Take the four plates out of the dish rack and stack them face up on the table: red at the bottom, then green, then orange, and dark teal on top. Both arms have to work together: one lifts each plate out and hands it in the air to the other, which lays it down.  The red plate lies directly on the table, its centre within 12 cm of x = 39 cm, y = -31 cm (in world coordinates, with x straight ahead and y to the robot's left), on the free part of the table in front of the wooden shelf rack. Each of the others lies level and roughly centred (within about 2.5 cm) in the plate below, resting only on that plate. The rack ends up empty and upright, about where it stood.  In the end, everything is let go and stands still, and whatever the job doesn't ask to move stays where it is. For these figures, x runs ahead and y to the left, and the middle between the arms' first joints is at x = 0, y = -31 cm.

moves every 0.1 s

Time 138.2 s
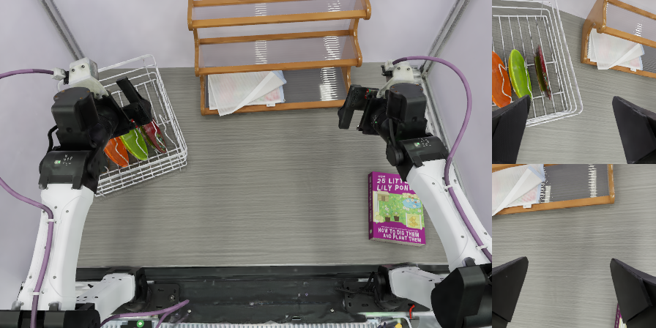C560 R564678387486545588598521504090 L430659378503536593594466510091

L500505502497498501460
L499510504494496502460
L498524509486491505463
L496534514480486508490
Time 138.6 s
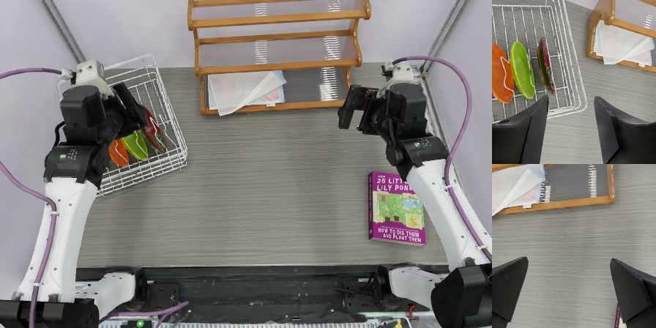C560 R564678387486545588598521504090 L430664379501542591594469514049

L494543519474480511493
L489549520470476514500
L485554518467472516500
L483555515465471517500
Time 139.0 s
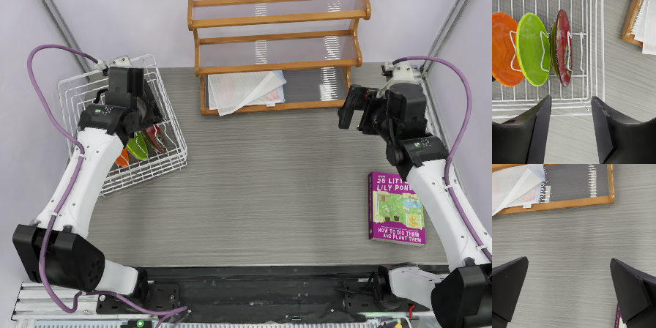C560 R564678387486545588598521504090 L431683389478569569592491538042

L483548510469473516500
L484540505472475515500
L485524496480481512500
L487510493487486509500
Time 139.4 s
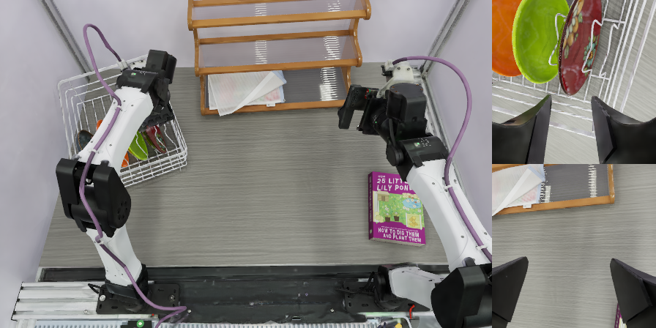C560 R564678387486545588598521504090 L429698394460581543583513554042

L489499489493491506500
L491492491498494505500
L493491494499496504500
L494493496500497504500
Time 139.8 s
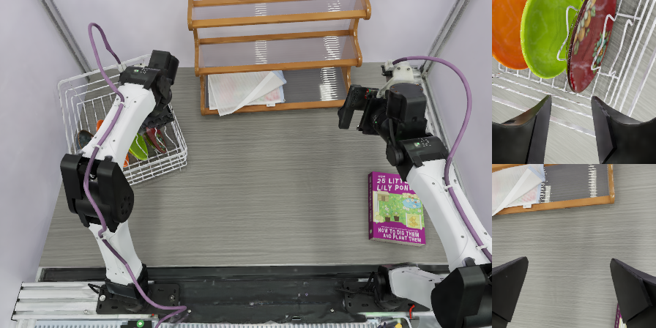C560 R564678387486545588598521504090 L428699392455582536580519557042

L495493497500497503500
L495493498500497503500
L496494499500498502500
L497497499
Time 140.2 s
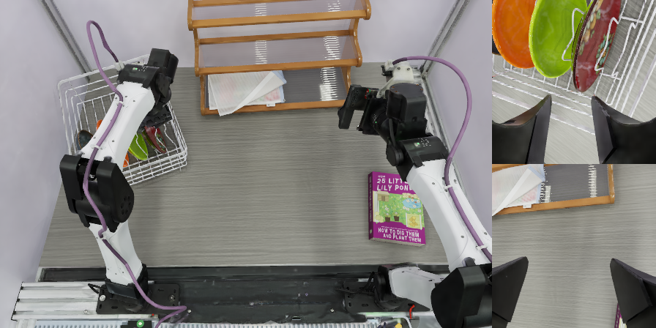C560 R564678387486545588598521504090 L427697391453581536578519559042

hold
L499502499
L500502500
hold
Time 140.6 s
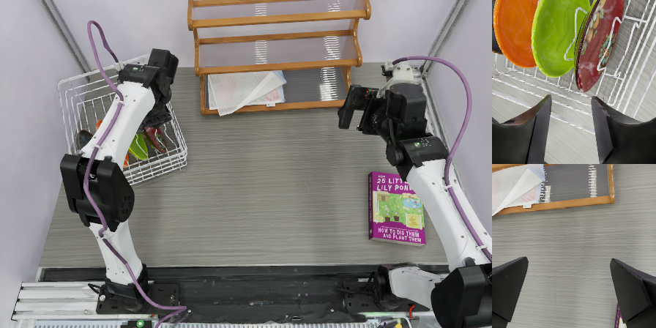C560 R564678387486545588598521504090 L426697391452581535578521559042

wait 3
L498504503
L496507505
L491516510500499499500
L486525514
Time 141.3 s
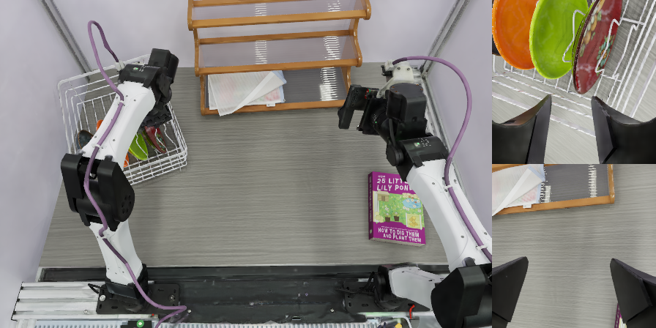C560 R564678387486545588598521504090 L426698392452580535578520560042

L482531515
L480534513
L487525511
L493517509
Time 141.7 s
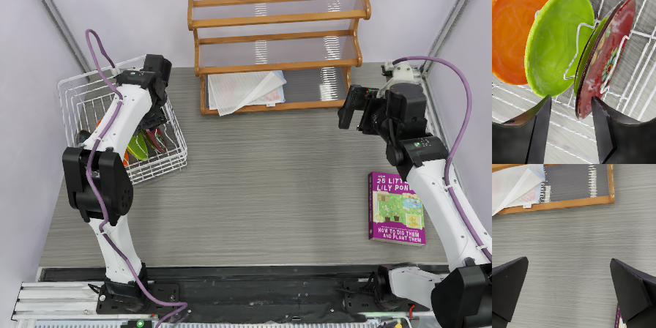C560 R564678387486545588598521504090 L421705395450580533576522561042

L497510506501502498500
L498509503
L498509501
L498508500
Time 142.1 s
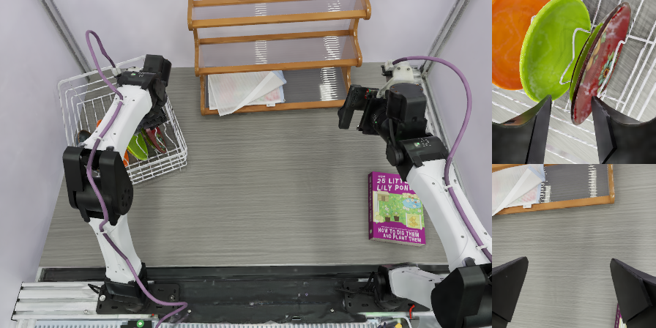C560 R564678387486545588598521504090 L421706397451580535576521561042

L498507500
L498507499
L498506499498501498460
L499503500499501499460
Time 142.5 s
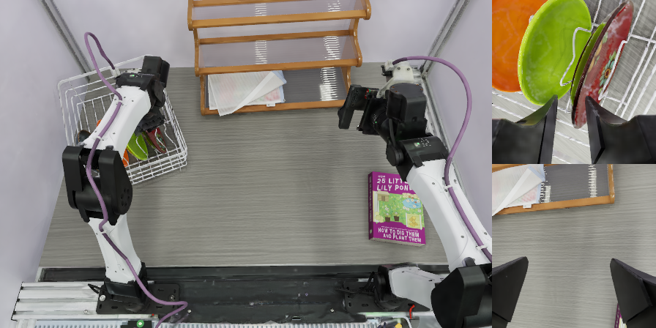C560 R564678387486545588598521504090 L420708396452581534577520561018

L500501500500501499472
L500500500500500500493
L500501500500500500493
L500501500500500500493
R493501499499500503474 L500497500
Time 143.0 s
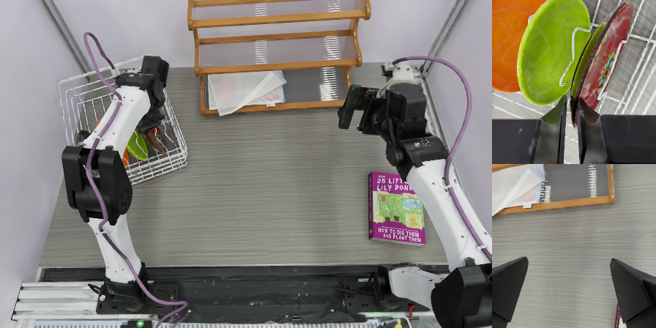C560 R564678387486545588598521504087 L420708397452581534577520560008

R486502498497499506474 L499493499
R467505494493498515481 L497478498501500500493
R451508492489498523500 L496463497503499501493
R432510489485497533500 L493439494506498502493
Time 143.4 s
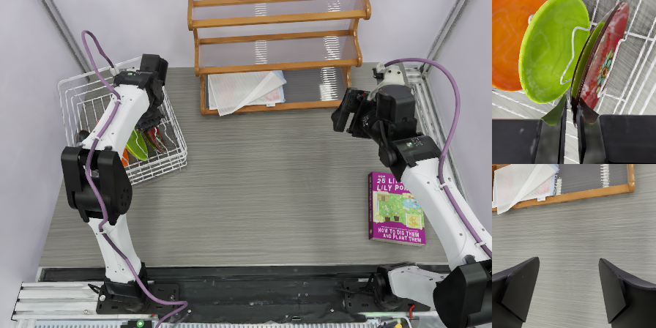C560 R554681385479549585594532505065 L420705396453582534578520560007

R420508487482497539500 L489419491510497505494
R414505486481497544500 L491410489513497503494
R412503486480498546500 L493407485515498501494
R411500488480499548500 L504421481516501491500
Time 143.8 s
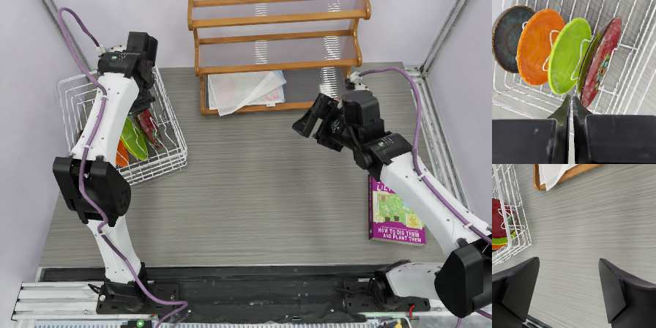C560 R529686379457553573577564499065 L419685397453578542578513562000

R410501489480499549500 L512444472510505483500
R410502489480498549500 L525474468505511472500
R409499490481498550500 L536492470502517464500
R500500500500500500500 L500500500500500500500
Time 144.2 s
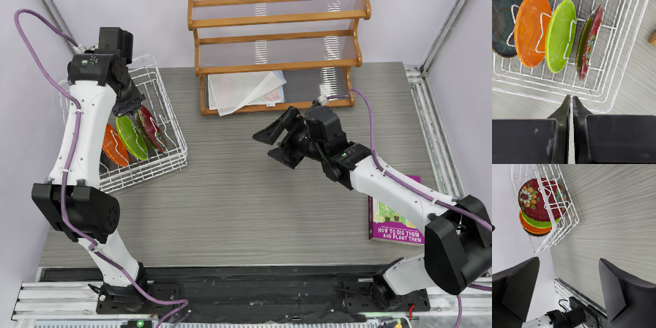C560 R503694373436548560549586483065 L423678389473584548582494557000

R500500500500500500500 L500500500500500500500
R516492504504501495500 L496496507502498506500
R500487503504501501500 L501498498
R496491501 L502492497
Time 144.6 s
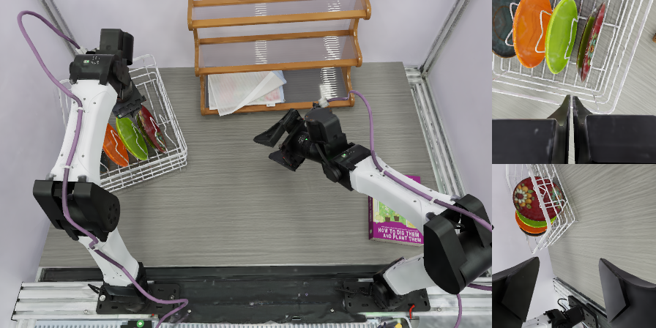C560 R506695374438550560551584482065 L422680390471584546582496557000

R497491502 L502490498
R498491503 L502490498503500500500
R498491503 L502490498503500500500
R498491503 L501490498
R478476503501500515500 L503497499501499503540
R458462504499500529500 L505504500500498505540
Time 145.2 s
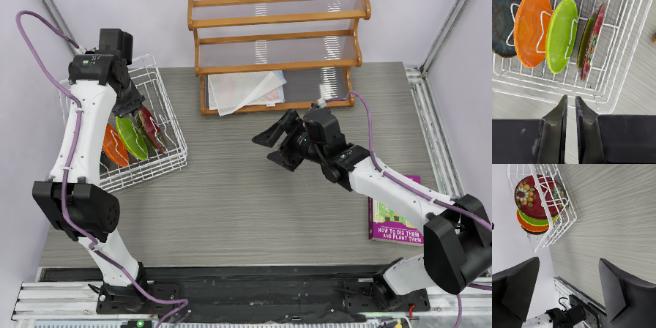C560 R504694373436548560548586483065 L422679390471583547582497557022

R435467500494499539500 L509522503496496510535
R422480496488498543500 L512539505492495514500
R429491493486497539500 L511548507490493515500
R442494493487497535500 L508552509489492516500
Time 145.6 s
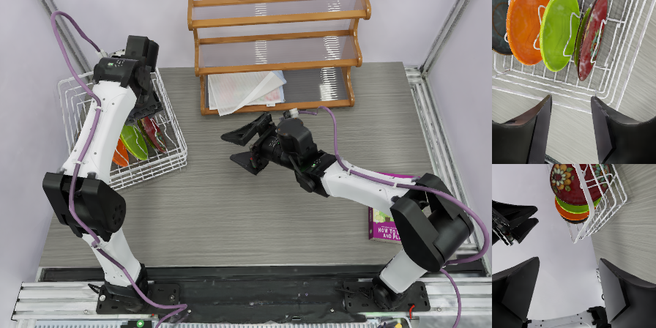C560 R481692371423531555519595474065 L427686390462582542582509557041

R467488497491499526500 L502541508492492512500
R483485500495500519500 L497526505496493508500
R495487501498500512500 L494512502499494505500
R498492500499499507500 L494506502500495504500
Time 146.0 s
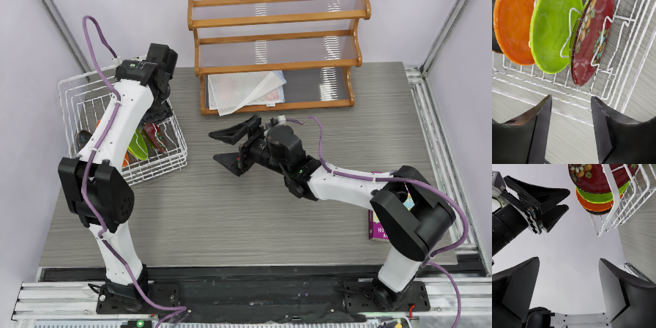C560 R475688371418519555502595470065 L428693391455581538579517559041

R500499500498499504500 L495507501499496503500
R499504499498499502500 L496508500498497502500
R499505498 L497508500498498502500
R499505498 L498508500498499501500
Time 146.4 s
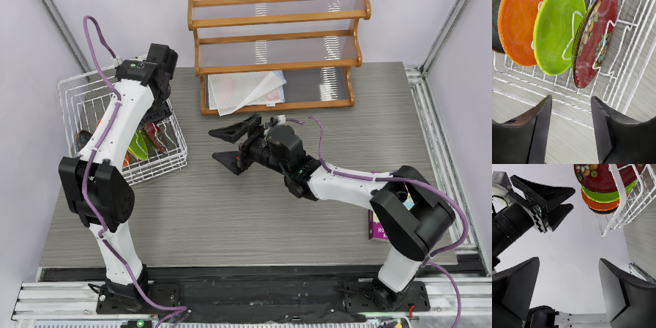C560 R474687371418518555500595469065 L428693392453580537578517561041

R500506498 L498507500
R500506498 L499505499
R500505497 L499502500
R501505498
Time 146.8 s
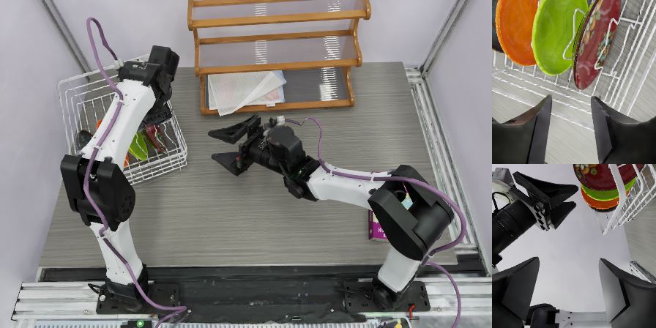C560 R474688371417517554499595469065 L427695391452580536577519561041

R501504499
R501502500
hold
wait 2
L497504501499500500500
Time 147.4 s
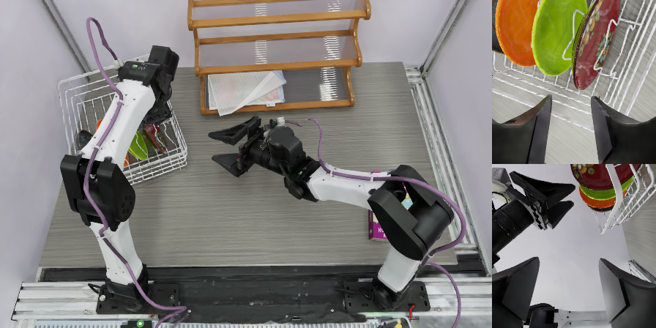C560 R474689371417518553500595468065 L427695392452580536577519561041

L495508503
L489518506498500500500
L485527510498500499500
L483531513
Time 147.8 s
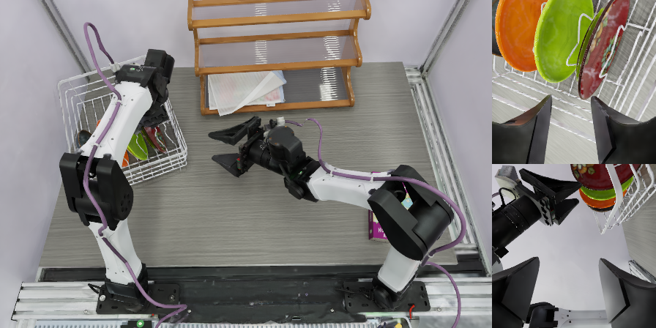C560 R474689371417518553500595468065 L423700392451580533575520563041

L485532515498502498500
L492524514499503498500
L497516513500504498500
L502508509501504498500
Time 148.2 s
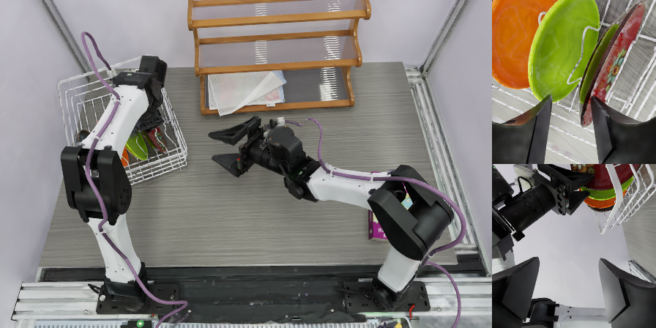C560 R474689371417518553500595468065 L418707395450581532575521563041

L504503506501503498500
L504502504500503498500
L504501502500502498500
L504501502500502498500
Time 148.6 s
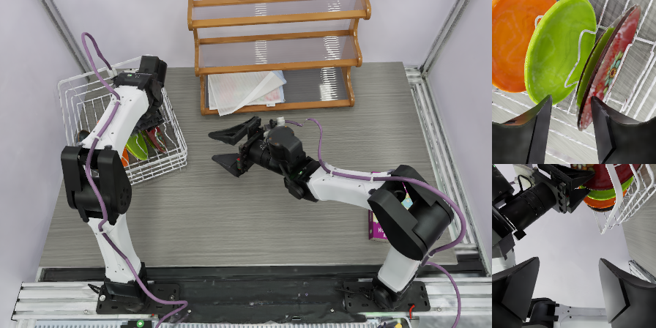C560 R474689371417518553500595468065 L418708396451581533575521562041

L504501501499502498500
L503501501
L502501500
hold
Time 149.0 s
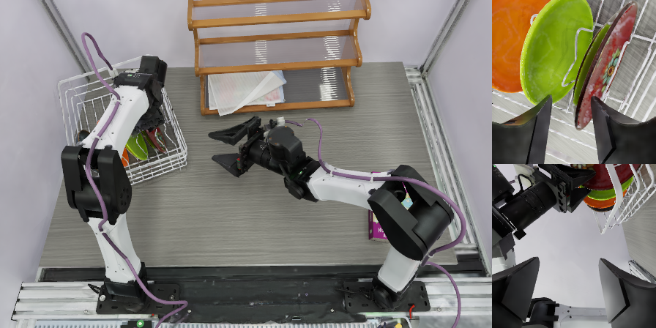C560 R474689371417518553500595468065 L419708396453582533577520561041

hold
hold
hold
hold
L500498501501500500460
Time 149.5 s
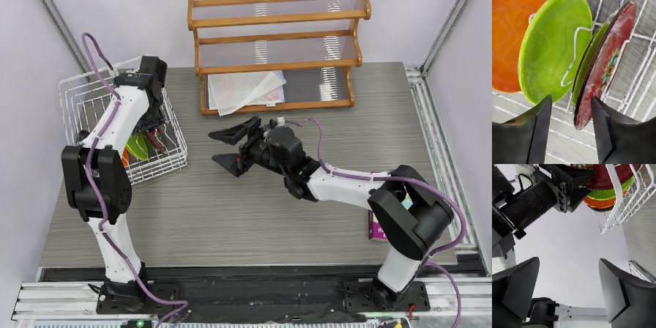C560 R474689371417518553500595468065 L419708396453582533577520561035

L500498501501500500460
L500498501501500500472
L498498500500500501491
L498498500500500501491
L499498500500500501491
L498494499
L498490499
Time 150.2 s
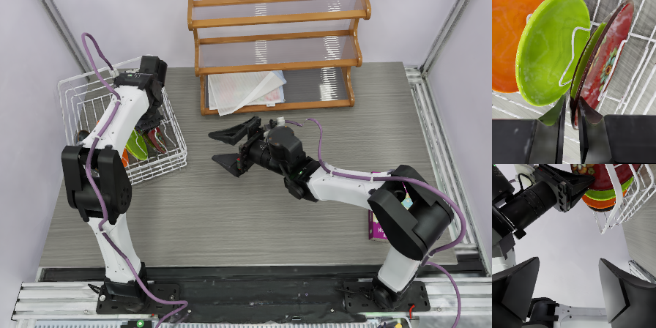C560 R474689371417518553500595468065 L420708396454582533577519560010

L496475498502499501491
L494461497504499502491
L492439495508498503491
L490423493511497505491
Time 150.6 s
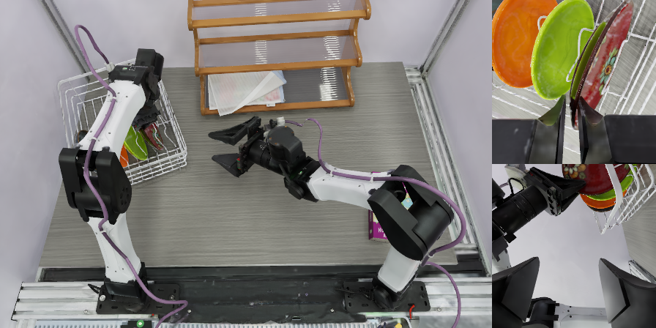C560 R474689371417518553500595468065 L419703396453582533577520560010

L492414489514498503491
L495411486515498500491
L505429480514502491491
L515445477512506482491
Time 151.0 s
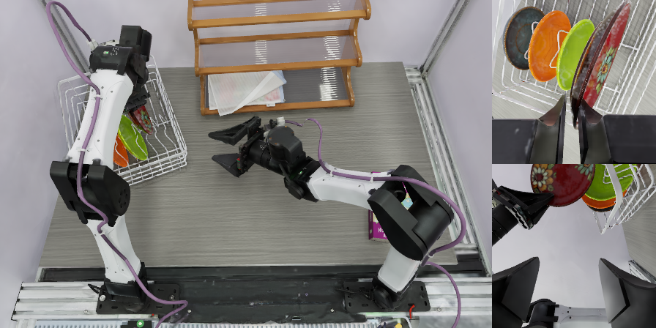C560 R474689371417518553500595468065 L418681395454579541577512562010

L529471473509512471492
L540488473507517463492
L549502476506521457492
L556504482508523453494
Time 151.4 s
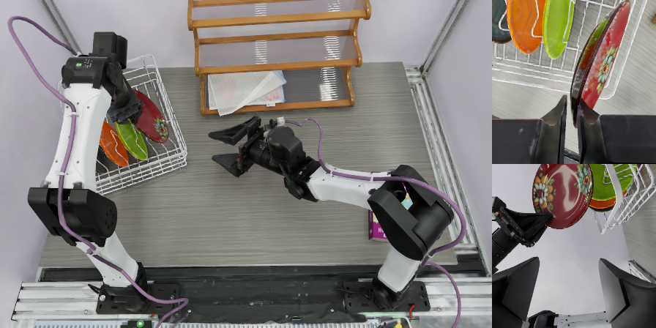C560 R474689371417518553500595468065 L425680384485589543583488555008

L558500490510523453494
L559495494513523454494
L554489498514520460494
L547485499514517466494
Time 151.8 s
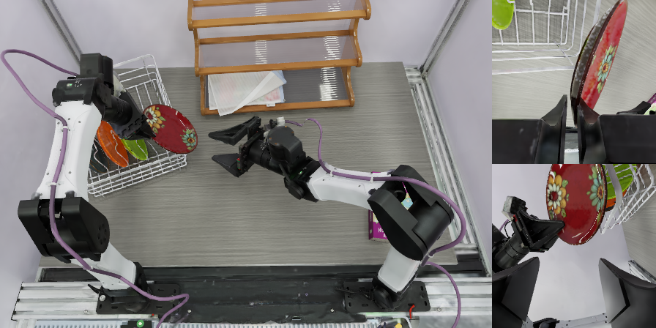C560 R474689371417518553500595468065 L435686379520588542580460545007

L536479503514513476494
L526477505513509483494
L519477505512507488494
L515479504511505491494
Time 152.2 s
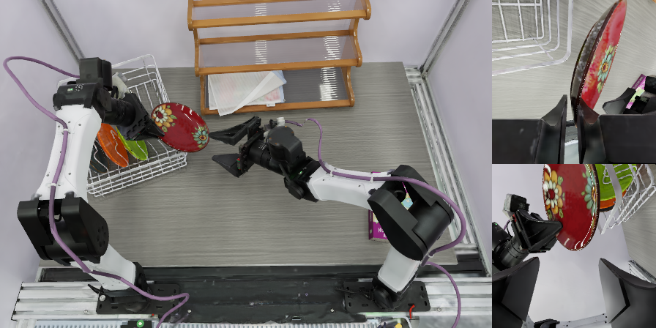C560 R474689371417518553500595468065 L441686379536582544576447538007

L513480502510505492494
L512481501509504493494
L511482501508504494494
L508487501506503495494
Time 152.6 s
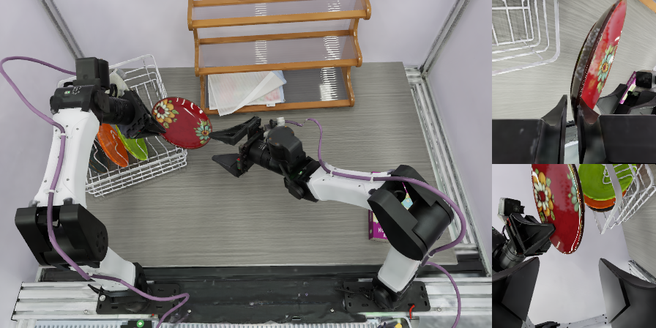C560 R474689371417518553500595468065 L443681379540578549574442532007

L506494501503502496494
L503500501
L501503501
L500503501
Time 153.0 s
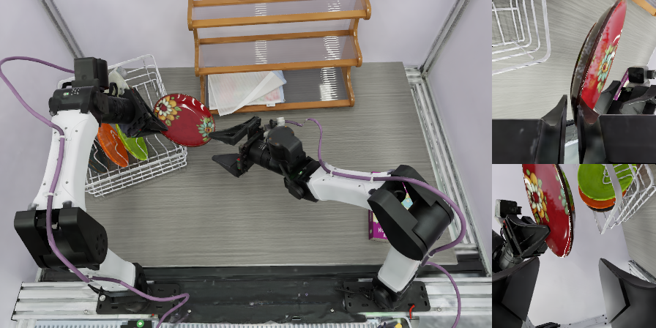C560 R474689371417518553500595468065 L444680379543575550573439530007

L499503501
L499503501
L499503500
L499503500
L499503500
L499503500
L499502501
L499502500
R497502503499500501500 L499502500
R494504507498500503500 L499502500
R487507513497500504500 L499502500
R481508520497500506500 L500502500
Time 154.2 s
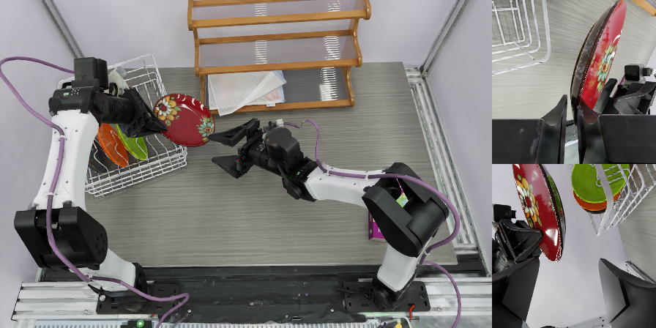C560 R474692371418520553501594466065 L444680379543575550573439530007

R477500522498500508500
R477491521500500509500
R482485514501499509500
R487482509501499508500
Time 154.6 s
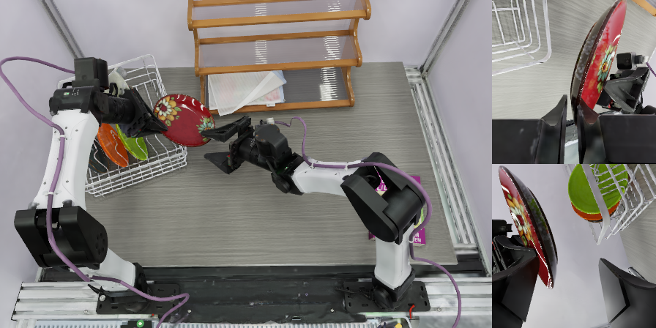C560 R468696377418520553499593463065 L444680380543575550573439530007

R492483504501499507500
R493485502501499506500
R494487501501499505460
R494487501501499505460
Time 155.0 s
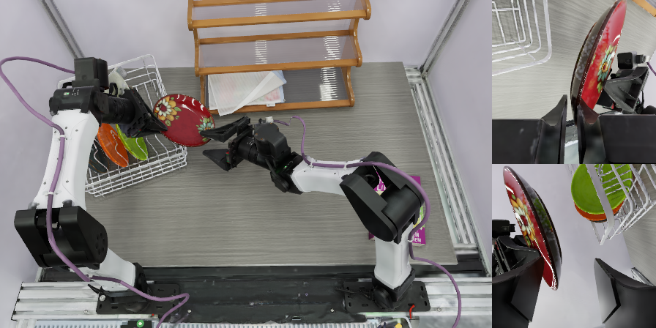C560 R467696378418519553498593463041 L444681380543576550573439530007

R494487501501499505460
R495489501501499505473
R496493500501499503478
R497497499500499502492
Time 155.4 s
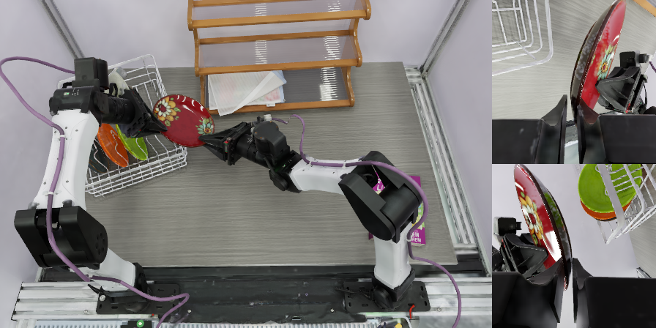C560 R466693379417516553495593464006 L444681379542576549573439530007

R498497499500499501495
R499497500500500501495
R500497500500500501495
R500497500 L501499500500500499536
R500497500 L501499500500500499536
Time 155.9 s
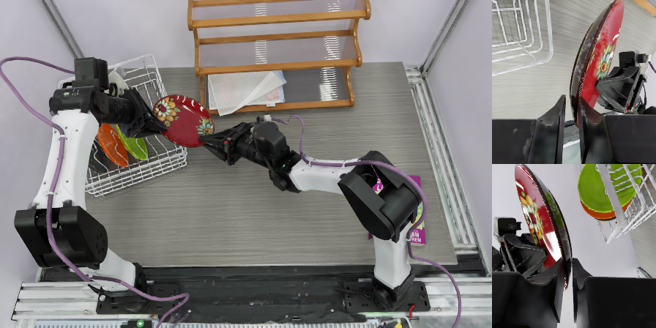C560 R466694379417516553495593463006 L444681380542576550573439531025

R500497500 L497492496500501500531
R500493500 L492487491
R506495500502500499495 L484477484500500503500
R512500499502500497495 L475469479499499505500
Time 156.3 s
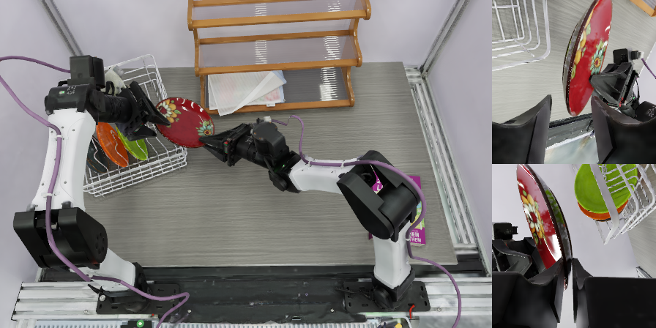C560 R466695379417518552496592462006 L442677379543575550572438531042

R527512498501500491495 L467478481497497512500
R542523498501500485495 L464490484495496519500
R562537498500500478495 L459519495490492529500
R573543498500500474495 L453540506486488538500
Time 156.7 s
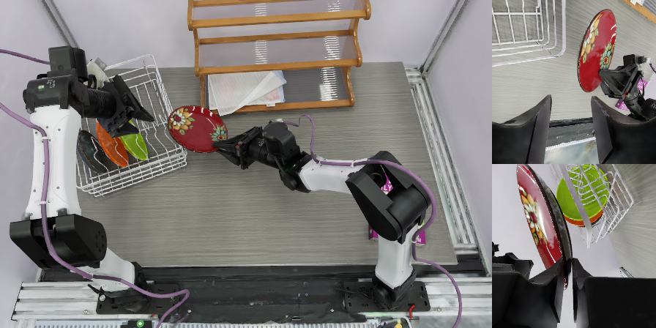C560 R477703379420530553507591459006 L434673377529581552578449536042

R576547495500499472495 L448555516484485544500
R576552491500498470495 L446558521484484549500
R571554487499496470495 L444553523487483549500
R568555485498495471495 L442549523489482548500
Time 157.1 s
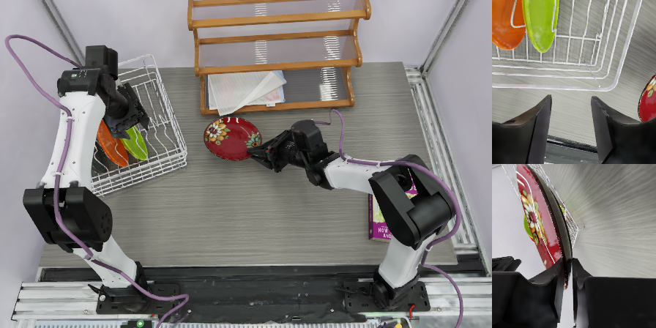C560 R499717381432550554528586457006 L424690383491591539586487550042

R557546484498495475495 L448539518492484542500
R547538484498495480495 L454529514494486536500
R529523484499494486495 L466514506496490526500
R517512486500495492495 L475503502498493518500
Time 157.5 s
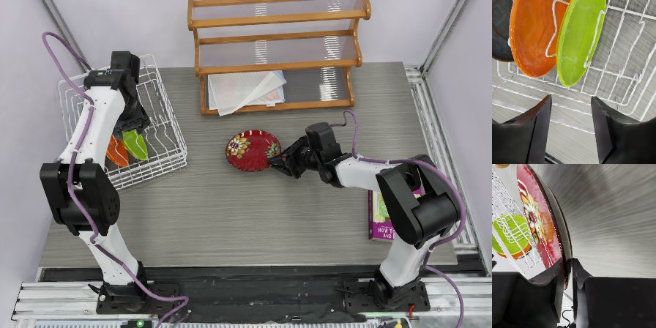C560 R511727380441562551543578455006 L415700388464588531580512558042

R510505488501496495495 L481498498499495512500
R508502489501497497495 L486497497499497510500
R508502489500497497495 L488498497498498508500
R508502489500498498495 L489498496498498508500
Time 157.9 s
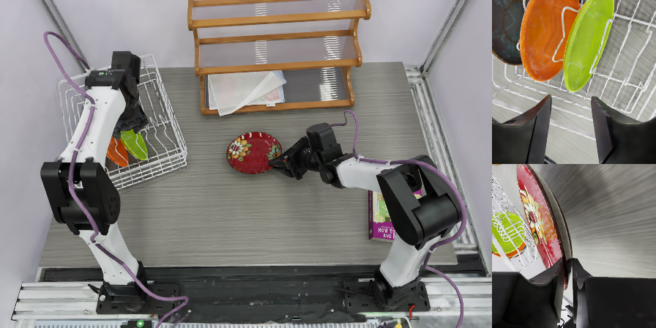C560 R512727379441563551546578457006 L413700389459586531578515560042

R506501491 L490499496498498507500
R504501494 L493500496498499505500
R501502497 L496501497498499503500
R500502498 L498502497
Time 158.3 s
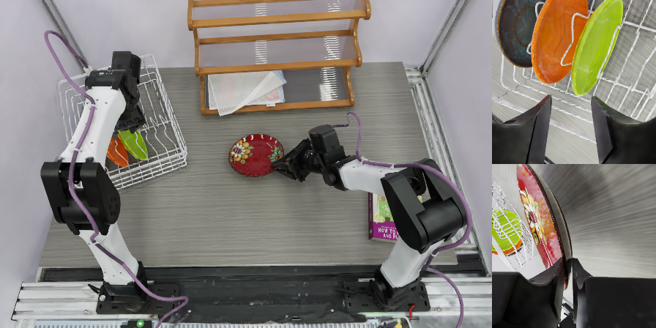C560 R514727377441563551547577458006 L410699389455584531577519561042

L500502497
L501502498
L501501498
hold
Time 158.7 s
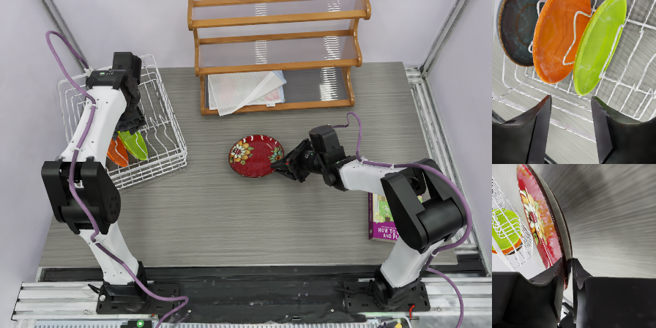C560 R514727377441563550547577458006 L410699388454584529576521561042

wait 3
R501504502500499499495 L499504502
R502508503501499499495 L496509503
R502515504502498499495 L492518506500501499500
R503522504503497498495 L488526510
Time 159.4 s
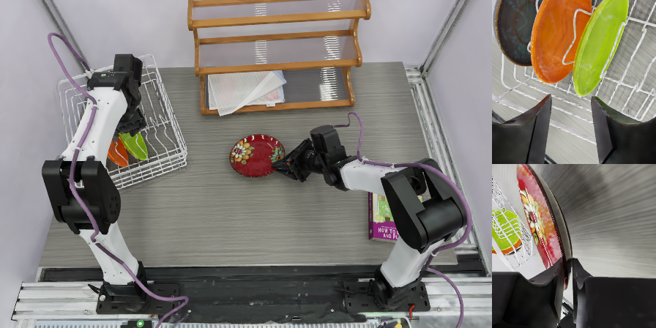C560 R514728377441563550548577458006 L410702387454584528576522561042

R501526504503497498495 L485528513
R501524504504497499495 L483527515502502499500
R499514505504498500495 L487518514503502499500
R498507506504498501495 L492511512504503499500
